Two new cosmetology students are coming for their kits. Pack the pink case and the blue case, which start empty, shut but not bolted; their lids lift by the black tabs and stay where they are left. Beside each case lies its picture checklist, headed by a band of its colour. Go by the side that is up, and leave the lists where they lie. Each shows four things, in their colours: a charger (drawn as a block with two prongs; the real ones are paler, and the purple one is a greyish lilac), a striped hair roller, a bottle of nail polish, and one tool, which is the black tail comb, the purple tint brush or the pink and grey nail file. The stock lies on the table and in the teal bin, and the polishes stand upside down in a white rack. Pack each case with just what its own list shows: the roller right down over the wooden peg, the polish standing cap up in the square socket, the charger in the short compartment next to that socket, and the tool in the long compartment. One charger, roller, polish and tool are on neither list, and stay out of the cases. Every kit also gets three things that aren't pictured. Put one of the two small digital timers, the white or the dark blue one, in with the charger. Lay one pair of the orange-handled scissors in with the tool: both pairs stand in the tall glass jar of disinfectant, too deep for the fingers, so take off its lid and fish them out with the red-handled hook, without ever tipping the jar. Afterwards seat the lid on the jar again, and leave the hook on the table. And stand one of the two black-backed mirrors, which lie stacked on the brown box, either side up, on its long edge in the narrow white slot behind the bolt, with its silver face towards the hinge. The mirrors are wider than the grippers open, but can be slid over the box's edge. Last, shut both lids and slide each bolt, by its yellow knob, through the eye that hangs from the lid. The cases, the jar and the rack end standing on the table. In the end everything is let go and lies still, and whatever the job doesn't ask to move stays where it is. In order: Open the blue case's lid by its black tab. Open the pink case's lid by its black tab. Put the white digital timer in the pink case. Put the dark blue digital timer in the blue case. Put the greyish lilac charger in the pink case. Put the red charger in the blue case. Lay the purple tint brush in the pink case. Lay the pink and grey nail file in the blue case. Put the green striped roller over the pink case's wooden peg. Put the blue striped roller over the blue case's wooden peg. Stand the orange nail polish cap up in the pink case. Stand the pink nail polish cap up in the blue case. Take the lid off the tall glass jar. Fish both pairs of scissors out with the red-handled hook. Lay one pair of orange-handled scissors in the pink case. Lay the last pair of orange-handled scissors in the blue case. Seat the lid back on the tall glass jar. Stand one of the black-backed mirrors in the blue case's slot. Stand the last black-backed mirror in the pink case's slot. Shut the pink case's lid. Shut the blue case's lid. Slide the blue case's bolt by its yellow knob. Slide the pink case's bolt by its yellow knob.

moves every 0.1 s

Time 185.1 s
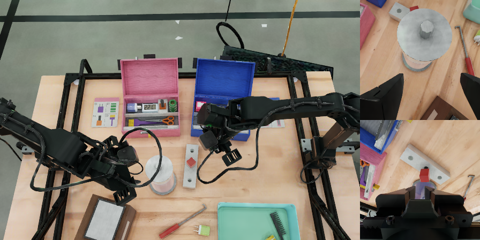C565 R518720324460591493556518419015 L465699299546588509532493406053

R466502445510464526506 L446518462501526519494
R466503445511467527500 L447521461502527519500
R466502445511470528500 L447525461503529520494
R465501445512471529500 L447526463503528520500
R464500449512475529500 L450531469503525519500
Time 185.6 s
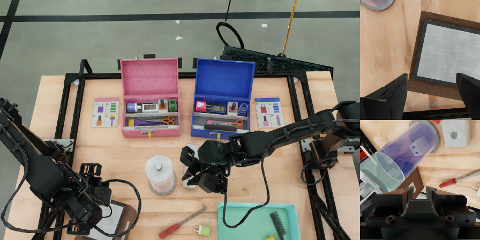C565 R500721296430567476571561465018 L439710280515599497487499401046

R463498453511479530500 L454535475504522516500
R463498458510483531506 L473532486503513510500
R462498463510485531506 L489526493501506504500
R463498467509489532500 L499514498
R462499471509491533500 L499505499
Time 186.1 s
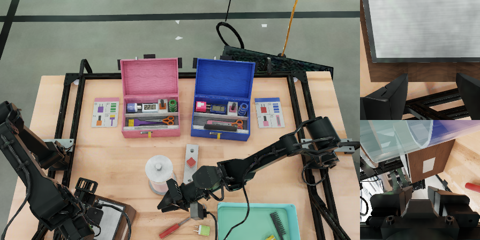C565 R482722276412529462534594493024 L430722274502600499471499404046

R462503474508494531500
R461504477507496529500
R469503484504498519500
R478500490502500509500
R489498495500500503500
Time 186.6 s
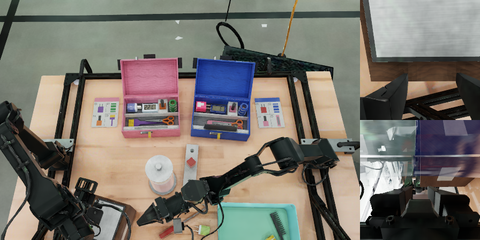C565 R467724267409502458501600502024 L430722275502600499471500404046

R496500499
hold
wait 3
L503502499
L506504499
L509503498
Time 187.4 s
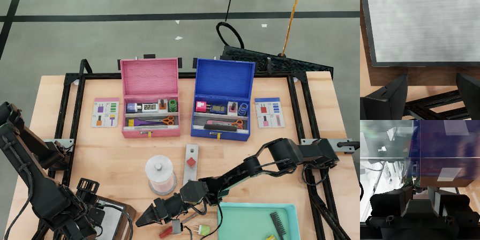C565 R467724267409502458501600502024 L431723274502600499471500404046

L510501497
L515499495
L519499495
L519499495
L517499495
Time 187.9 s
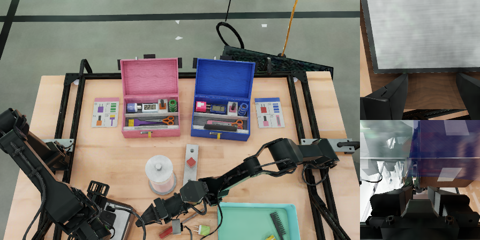C565 R467724267409502458501600502024 L439723272502600499471499404046

L513500496
L510500497
L506499498
L502499499
hold
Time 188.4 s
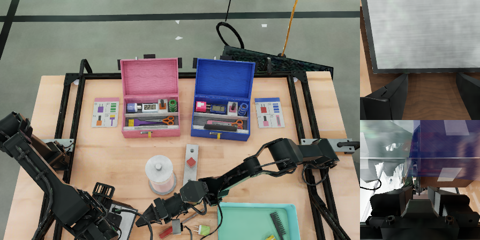C565 R467724267409502458501600502024 L442723271502600499471499404045

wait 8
R492498497 L495497501
R485497491 L490494502501499501500
R483497492 L483490504
R485499493 L479487506
R489500495 L481489506
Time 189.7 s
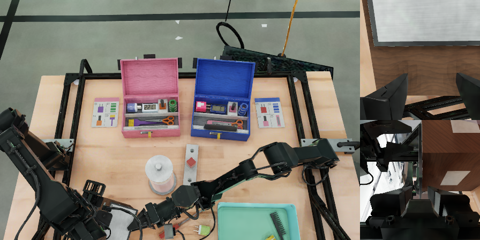C565 R461724263409502458501600502024 L435719273501600499471500404045

R491499497 L485491505
R496500498500500500476 L493496503
R498500499500500500476 L497499501
R499500501500500500487
hold
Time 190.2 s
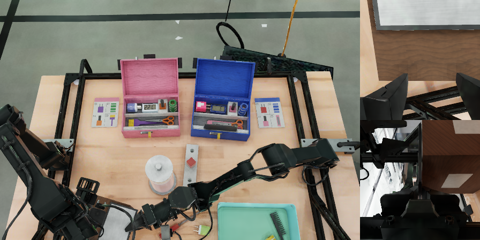C565 R459724263409502458501600502004 L433717274501600500471500404045

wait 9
R501491499 L502498511502497498500
R502482499 L505497523504494495500
R511465494495498497497 L511497542508487491504
R520454489491497495497 L515497555511483488500
R532451487485496491497 L524499559514480486508
